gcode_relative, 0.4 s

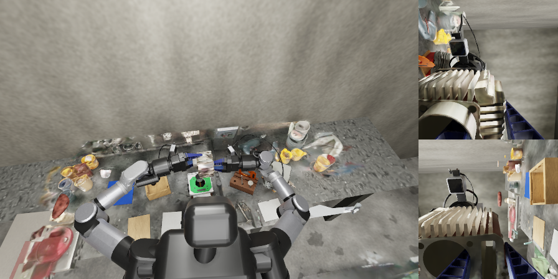R 429 -39 265, 6 100 0, 0 0 -100, 41. L 430 7 346, 29 -96 0, 0 0 100, 38. Camera -106 -21 1155, 62 -2 -78, -5 -100 -1

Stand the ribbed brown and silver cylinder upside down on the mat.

T1 G91 G1 X0.3 Y-0.3 Z2.0 A0.0 B-0.2 C0.2 S57.6
T2 G91 G1 X-0.2 Y-0.1 Z-0.9 A0.0 B0.0 C0.0 S0.0
